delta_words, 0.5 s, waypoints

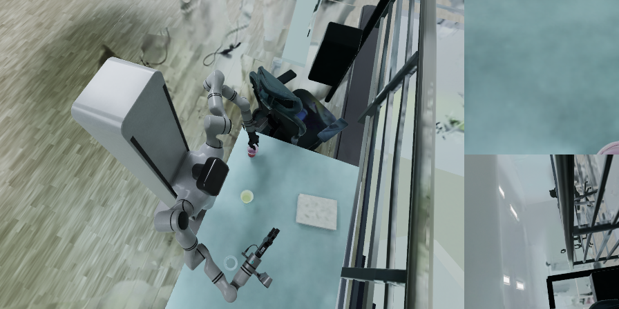R 195 1162 141, 63 -11 77, -5 98 18, 64. L 147 1380 683, 27 88 -39, -62 -15 -77, 24. Camera 1454, 0 91 41, 100 0 0

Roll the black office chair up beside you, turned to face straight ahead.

R right 0 open 1 L left 1 up 60 away 15 tipaway 2 cw 1 tipright 1 open 1
